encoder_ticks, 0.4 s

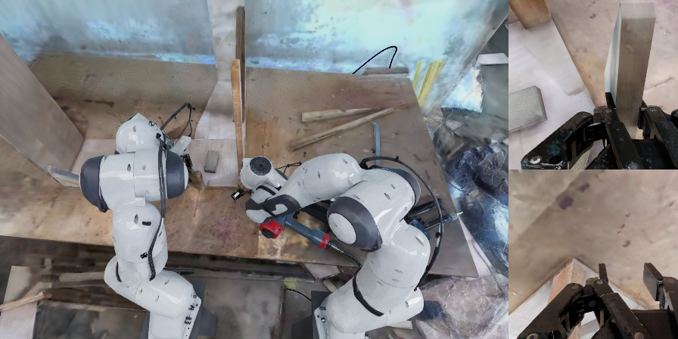R joints 17 18 23 -134 -20 168 6, 427 101 98, 19 23 -95, -76 65 0, 43. L joints -20 19 37 -124 -41 110 -30, 470 328 120, -19 -53 -82, -94 33 1, 23. Camera -116 17 1141, 54 3 -84, 8 -100 1
2244,2248,2314,519,1823,3954,2115,43,1824,2266,2467,636,1580,3297,1702,23

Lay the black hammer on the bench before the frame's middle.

2108,2226,2381,484,1899,3960,1959,43,1785,2233,2446,591,1489,3385,1587,0
